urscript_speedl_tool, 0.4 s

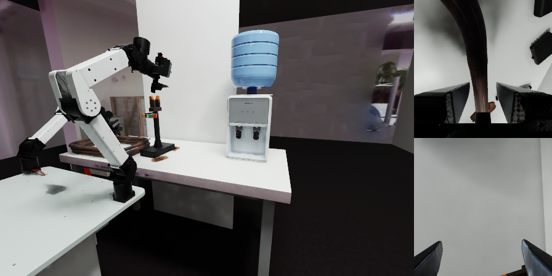R -183 -72 887, 44 28 85, -21 96 -20, 65. L -704 319 1386, 45 86 24, 32 -41 85, 42. Camera 377, 0 23 97, 100 1 0

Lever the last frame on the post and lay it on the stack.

speedl(in_tool([0.000, 0.000, 0.000, 0.00, 0.00, 0.00]), a=5) # right
rq_move(65) # right
speedl(in_tool([-0.017, 0.028, -0.051, -0.20, -0.01, 0.08]), a=5) # left
rq_move(82) # left
